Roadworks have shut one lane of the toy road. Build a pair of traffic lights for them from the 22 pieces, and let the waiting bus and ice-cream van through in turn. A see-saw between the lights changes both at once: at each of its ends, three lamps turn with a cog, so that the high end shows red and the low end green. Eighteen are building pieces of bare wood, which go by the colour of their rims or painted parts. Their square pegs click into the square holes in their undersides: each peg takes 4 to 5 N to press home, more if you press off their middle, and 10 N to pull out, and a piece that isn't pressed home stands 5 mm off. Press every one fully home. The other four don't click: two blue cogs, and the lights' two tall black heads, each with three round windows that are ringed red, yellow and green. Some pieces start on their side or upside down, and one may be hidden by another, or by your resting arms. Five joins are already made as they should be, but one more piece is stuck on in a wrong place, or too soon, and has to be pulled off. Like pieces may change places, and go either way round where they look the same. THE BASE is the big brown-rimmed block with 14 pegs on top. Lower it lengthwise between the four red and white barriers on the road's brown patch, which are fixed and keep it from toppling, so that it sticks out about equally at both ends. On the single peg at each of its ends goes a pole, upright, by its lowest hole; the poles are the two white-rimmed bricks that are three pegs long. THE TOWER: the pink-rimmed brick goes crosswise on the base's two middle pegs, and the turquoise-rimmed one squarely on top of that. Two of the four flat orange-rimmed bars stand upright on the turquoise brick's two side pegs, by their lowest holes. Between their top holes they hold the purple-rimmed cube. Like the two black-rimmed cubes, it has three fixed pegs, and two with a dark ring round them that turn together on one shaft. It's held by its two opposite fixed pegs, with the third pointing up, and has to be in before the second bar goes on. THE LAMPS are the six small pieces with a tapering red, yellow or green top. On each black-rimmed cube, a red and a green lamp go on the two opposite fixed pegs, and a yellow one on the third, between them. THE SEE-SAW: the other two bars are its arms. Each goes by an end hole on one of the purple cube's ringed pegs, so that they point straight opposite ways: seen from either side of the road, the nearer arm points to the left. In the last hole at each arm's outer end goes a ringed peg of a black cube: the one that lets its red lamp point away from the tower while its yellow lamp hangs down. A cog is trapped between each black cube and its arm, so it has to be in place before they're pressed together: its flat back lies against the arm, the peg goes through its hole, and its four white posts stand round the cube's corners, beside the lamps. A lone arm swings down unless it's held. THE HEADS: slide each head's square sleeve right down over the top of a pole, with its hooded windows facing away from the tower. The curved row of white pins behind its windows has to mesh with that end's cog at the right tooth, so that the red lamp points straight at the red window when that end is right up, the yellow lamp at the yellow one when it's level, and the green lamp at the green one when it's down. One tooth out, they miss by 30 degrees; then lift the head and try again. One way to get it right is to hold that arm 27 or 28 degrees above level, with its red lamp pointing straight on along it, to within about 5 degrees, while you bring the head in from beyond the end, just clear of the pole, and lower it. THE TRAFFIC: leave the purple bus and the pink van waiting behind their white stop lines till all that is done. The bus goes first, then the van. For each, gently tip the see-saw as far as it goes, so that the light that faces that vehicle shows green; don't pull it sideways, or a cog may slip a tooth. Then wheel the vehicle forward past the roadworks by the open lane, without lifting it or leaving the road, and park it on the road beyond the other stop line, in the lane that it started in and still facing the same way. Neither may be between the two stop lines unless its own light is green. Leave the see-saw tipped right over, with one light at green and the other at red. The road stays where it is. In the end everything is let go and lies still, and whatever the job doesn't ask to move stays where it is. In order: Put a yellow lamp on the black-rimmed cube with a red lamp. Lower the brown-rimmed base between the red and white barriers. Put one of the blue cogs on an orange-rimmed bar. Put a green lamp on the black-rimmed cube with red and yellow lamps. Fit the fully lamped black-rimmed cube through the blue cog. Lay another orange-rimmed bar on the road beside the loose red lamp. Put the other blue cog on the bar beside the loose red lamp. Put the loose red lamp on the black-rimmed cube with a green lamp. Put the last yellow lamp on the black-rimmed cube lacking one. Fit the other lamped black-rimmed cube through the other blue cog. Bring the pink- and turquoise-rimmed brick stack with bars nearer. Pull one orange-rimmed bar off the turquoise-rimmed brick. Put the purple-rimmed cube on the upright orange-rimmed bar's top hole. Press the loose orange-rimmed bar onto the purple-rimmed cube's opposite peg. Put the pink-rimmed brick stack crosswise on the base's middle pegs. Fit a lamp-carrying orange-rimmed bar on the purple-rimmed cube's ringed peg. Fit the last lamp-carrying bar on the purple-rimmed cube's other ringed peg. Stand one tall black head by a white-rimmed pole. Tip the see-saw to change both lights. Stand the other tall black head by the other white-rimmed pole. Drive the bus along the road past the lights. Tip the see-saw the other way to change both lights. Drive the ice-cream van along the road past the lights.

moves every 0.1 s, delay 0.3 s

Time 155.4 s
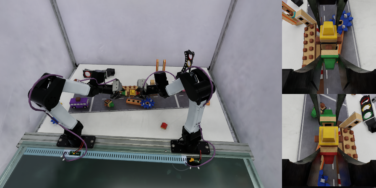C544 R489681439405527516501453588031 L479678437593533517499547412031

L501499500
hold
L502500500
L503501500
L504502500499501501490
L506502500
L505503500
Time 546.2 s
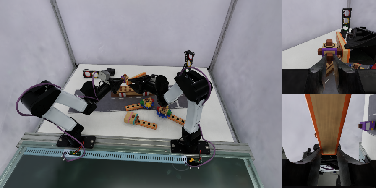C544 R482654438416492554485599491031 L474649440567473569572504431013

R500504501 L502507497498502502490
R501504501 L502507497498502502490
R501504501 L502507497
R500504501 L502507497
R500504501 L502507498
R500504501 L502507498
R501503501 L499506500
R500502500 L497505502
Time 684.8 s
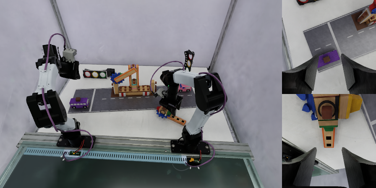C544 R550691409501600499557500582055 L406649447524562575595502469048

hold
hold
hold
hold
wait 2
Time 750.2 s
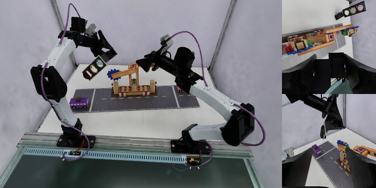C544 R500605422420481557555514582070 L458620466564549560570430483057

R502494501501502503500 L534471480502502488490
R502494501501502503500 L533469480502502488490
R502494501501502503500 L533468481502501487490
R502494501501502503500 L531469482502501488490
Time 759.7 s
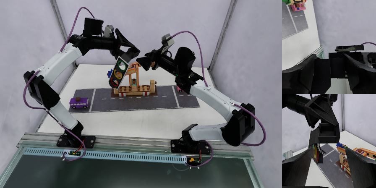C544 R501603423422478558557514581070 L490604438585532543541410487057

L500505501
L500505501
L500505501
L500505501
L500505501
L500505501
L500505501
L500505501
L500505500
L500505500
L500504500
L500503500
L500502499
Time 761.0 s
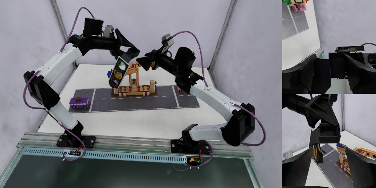C544 R501603423422478558557514581070 L490605438584532544541410487057

L500502500
L500502500
L500502499
L500502499
L500502499
L500502499
L500502499
L500502499
L500502500
R498500502 L500501500
R495499504 L500499500
R493498506
R492494506
R493489506 L500498500
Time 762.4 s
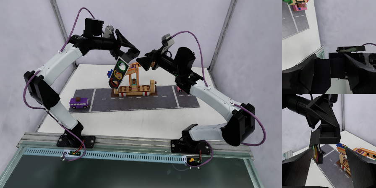C544 R501603423422478558557514581070 L490605438584533543542410488057

R494485506503500502500 L500497500
R496480506504501503500 L500497501
R497474505505501504500 L501497501
R496472505506501504500 L500497501
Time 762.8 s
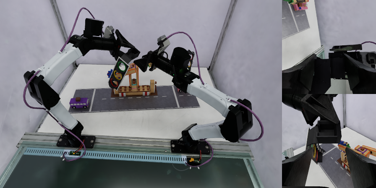C544 R497607425420482558556516582070 L490606438584534543542410488057

R496473505505501504500 L501497501
R495474505505501504500 L500497501
R496474506505501504500 L501497500
R494474506505501504500 L502497499
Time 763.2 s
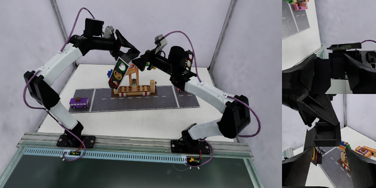C544 R495608427420484557555516582070 L490606438584534543542410489057

R493473506505501504500 L503498497
R495474504505501504500 L506499495500504499490
R494473504506501504500 L507499494500505499490
R493472504506500505500 L509500492499506499490
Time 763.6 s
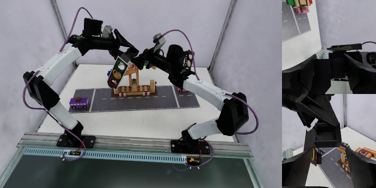C544 R493607429420484557555517582070 L488605440582533547543410489057

R493473504505500504500 L510500492499507499490
R495471502506500505500 L511501491499507499490
R496471501506500505500 L512501490498508499490
R497471500506500505500 L514501488498509498490
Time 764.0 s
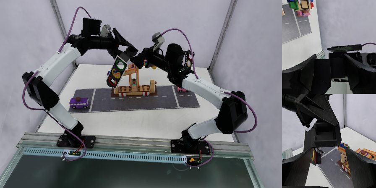C544 R493607430420484557555516582070 L487605441580533549543411489057

R497471499506500505500 L514501488498509498490
R497471499507500505500 L514501488498509498490
R497471499507500506500 L514502488498509498490
R497472499507500506500 L514502488498509498490
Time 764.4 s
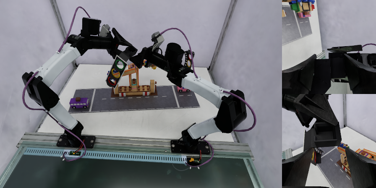C544 R492607430420485557555516582069 L486605442580533551544411489057

R497472499506500506500 L514502488498509498490
R498479500505500504500 L510502492499507499490
R498486500503500503500 L506501495499504500490
R499493500502500501500 L502501498500502500490
R499501501500500500500 L499501501500500501490
R501502499
R504503498
R506503497
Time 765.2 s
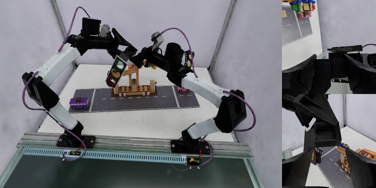C544 R492607431420485558555516582069 L486605442579533551544411490057

R508500495
R509490495503499503500
R509483495504497504500 L501498501
R507484497504497504500 L501498501
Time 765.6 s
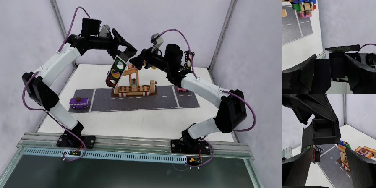C544 R492610431419487558556517581069 L486605442579534551545411490057

R507483498504497504500 L501498501
R506482497504497504500 L501498501
R506480497504497505500 L501498501
R506481498504498504500 L501498501
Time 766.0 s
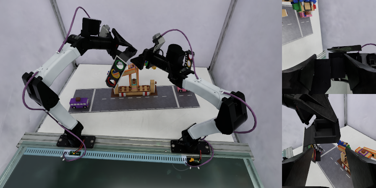C544 R493608430419485556554516583069 L486605442579534551545411490057

R506480498504498505500 L500498501
R506479498505498505500 L500498501
R507477498505498505500 L500498501
R506479498505498504500 L501498501
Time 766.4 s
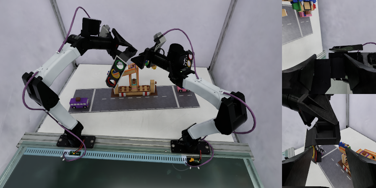C544 R494607429418483554552516584069 L486605441579534551545411490057

R505482499504499504500 L500498501
R505483499503499503500 L500498501
R505484499503500503500 L500498501
R505486500503500502500 L500498501
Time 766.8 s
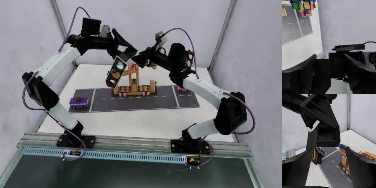C544 R494605429417481552550516585069 L486605441579534550544411490057

R505486500503501502500 L500498501
R505486500503501502500 L500498502
R505486500503501503500 L500498501
R505486500503501502500 L500498501
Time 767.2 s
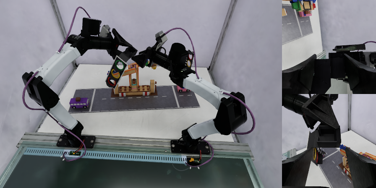C544 R494605429416480551549516586069 L486605441580534550544411490057

R505486500503500502500 L500498501
R505486500502500502500 L500498501
R505486500502500502500 L500498502
R505486500502501502500 L500498501
R505486500502501502500 L500498501
R505486500502501502500 L500498501
R504486500502501502500 L500498501
R504486500503501502500 L500498501
R504486500503500502500
R504486500503500502500
R504486500502500502500
R505486500502501502500
R505486500502501502500
R505486500502501502500
R505486500502501502500
R504486500502501502500
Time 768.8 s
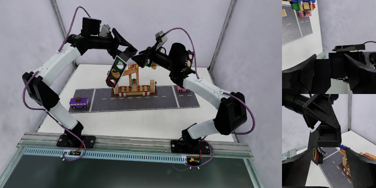C544 R494604429416480551549515586069 L486605441580534550544411489057

R504486500502501502500
R504486500502500502500
R505484500503501503500
R506482500504501504500
R506480500504501504500
R507479500504501505500
R506479500504501505500
R506479500505501505500
R505481499504501504500
R505483499504501503500
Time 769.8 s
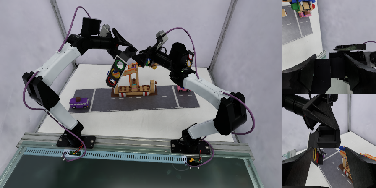C544 R495604429417478551549516586069 L486605442580534550544411489057

R503485501503501503500
R501484502503501502500
R499484503503501502500
R497484505503501502500
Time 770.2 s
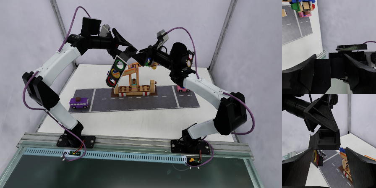C544 R495602429417476551549515586069 L486605442580534550544411489057

R496486505502501502500
R496486505502502502500
R496485504503502503500
R495484504503502503500
R495484505503502503500
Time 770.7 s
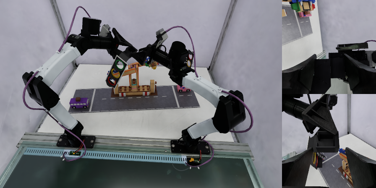C544 R494602431417476551549515586069 L486605442580534550544411489057

R495483505503502503500
R496482505504502503500
R496482504504502503500
R496482505504502503500
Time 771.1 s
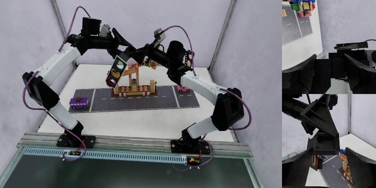C544 R492602432417477551548516586069 L486605442580534550544411489057

R495483505504502502500
R497483503504502502500
R499484502504502502500
R500488501503502502500
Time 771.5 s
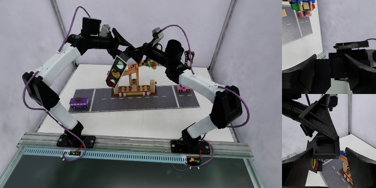C544 R490601433417477551548516586069 L486605442580534550544411489057

R500491501503502501500
R499494501502502501500
R498497502
R499497502501502500500
R499497503
R500497503
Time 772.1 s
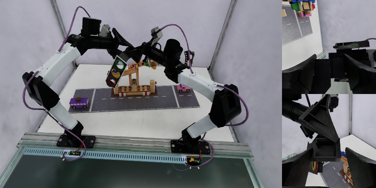C544 R489601433417476550547516586069 L486605442580534550544411489057

R500497503
R500497502
R500497502
R500497502
R500497502
R501497503502503500500
R501497502
R501497502
R501497501
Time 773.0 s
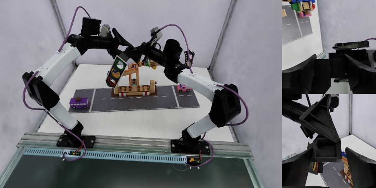C544 R488601433417476550548516586069 L486605442580534550544411489057

R500497501
R500497501
R500497500
R500497501
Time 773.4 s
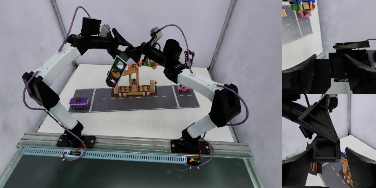C544 R488601434418476551549516586069 L486605442580534550544411489057

R500497501
R501497500
R500497500
R501497501
R501497501
R500497500
R501497500
R501497500
R501497500
R500497500
R501497500501500500460
R501497500501500500460
R500497500501500500460
R501497501500501500460
R501497502500501500460
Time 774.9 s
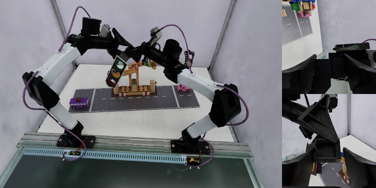C544 R488601434418476551549515586054 L486605442580534550544411489057

R501497502500501500460
R501497501
R501497502
R501497502
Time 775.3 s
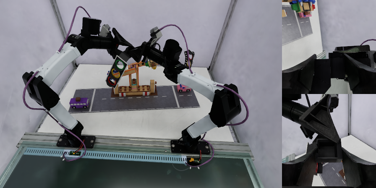C544 R488601434417476551549515586048 L486605442580534550544411489057

R501497502
R501497502
R501497501
R501497501
R501498501
R501498501
R501498502
R501498502
R501498501
R501498501
R501498501
R501498502
R501498501
R501498501
R501498501
R501498502
R501498501
R501498501
R501498501
R501498502
R501498501
R501498501
R501498501 L500501500500500500518
R501498501 L500501500500500500518
R501498501 L500501500500500500517
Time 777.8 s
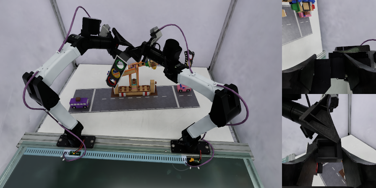C544 R488601434417476551549515586048 L487605442580534550544411489057

R501495500
R502492499503500502490 L499502501
R502492499503500502490 L499502501
R501492499503500502490 L499502501
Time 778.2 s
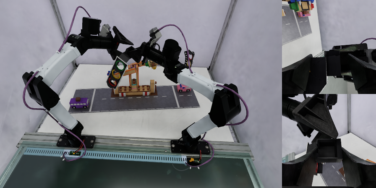C544 R488602434417479552550517585048 L487604441580533550544411489074

R501492499503500502490 L498501504501498500500
R501492499503500502490 L497500508
R502492499503500502490 L496498515502497501500
R501492499503500502490 L495497520502497501500
R501492499503500502490 L495497521502497501500
R501494498 L494499522
R500495497 L495501520
R500495497 L496502519
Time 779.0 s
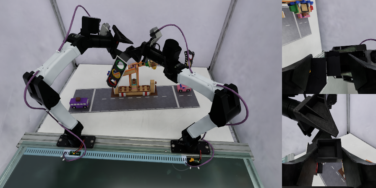C544 R488601435418478553551516585048 L486603443580532550543411488074

R500496497 L496503518
R500496497 L497506515498499502500
R500495497 L497507515498499503500
R500496497 L496509515498499503500
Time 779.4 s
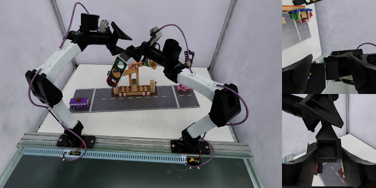C544 R488601435418478553551516585048 L485601447580530552542410487074

R500495497 L496510513497498503500
R500495497 L496512511497498503500
R500495497502498501490 L497512508497498503500
R500495497 L498512507497498503500
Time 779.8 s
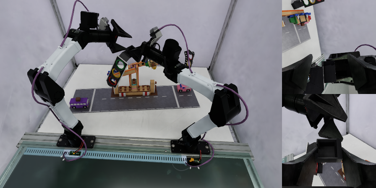C544 R488601435418478553551516585048 L485599450581529552542410485074

R500495496502498501490 L498512508497498503500
R500495496502498502490 L498512508497498503500
R500495496502498502490 L498512508497498503500
R500495496502498502490 L497512508497498503500
R500495496502498502490 L497512508497498503500
R500495496502498502490 L498511507497498503500
R500495496502498501490 L498510505497498503500
R500495496 L498509504497498503500
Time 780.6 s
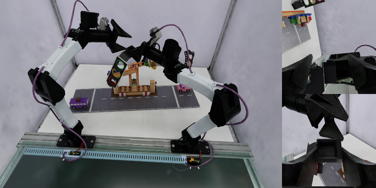C544 R488602435418478553551516585048 L485599451581529552542410485074

R500496497 L498509504497498503500
R500496497 L498508505498498503500
R500496497 L498509505498498503500
R500496497 L498509505498498502500
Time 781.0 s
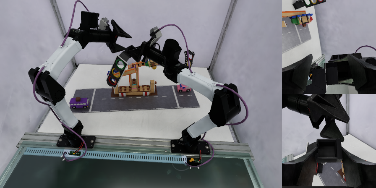C544 R488601435418477553551516585048 L485600451580530552542410486074

R500496497 L498509505498498502500
R501496497 L498509505498498502500
R501496497 L498509505498498502500
R501497498 L498509505498498502500
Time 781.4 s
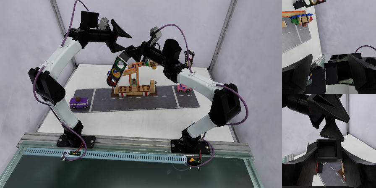C544 R488601435418477553551516585048 L485600451580530552542411486074

R501497498 L498509505497498502500
R501497499 L498509505498498502500
R501497499 L498509505498498502500
R501497499 L498508504498499502500
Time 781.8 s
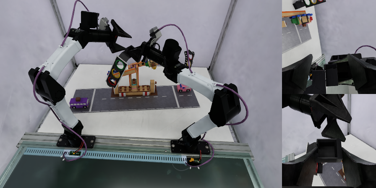C544 R488601434417477551549515586048 L484600451580530552542411486074

R501498499 L498509504498499502500
R501497499 L499508504498499502500
R501498499 L499508504498499502500
R501498499 L499508503498499502500
R501498499 L499508503498499502500
R503500499498501500490 L499507503498499502500
R506502500496501500490 L499507503498499502500
R512507501490502499490 L497506498500499503514
R519513502484503498490 L495504494503499504514
R525519503478504497490 L489502483510500506510
